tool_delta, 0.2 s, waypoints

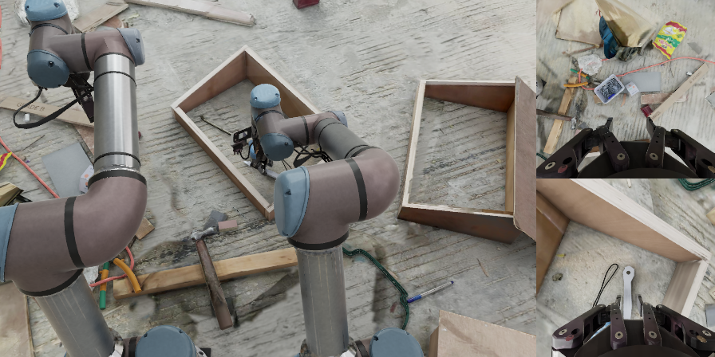R -7 1270 889, 0 100 -1, -50 -1 -87, 34. L -447 969 856, 0 100 0, -51 0 86, 69. Camera 1305, 0 83 56, 100 0 0

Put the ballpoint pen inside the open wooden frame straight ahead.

R500500473501499500505 L500500500500500500501
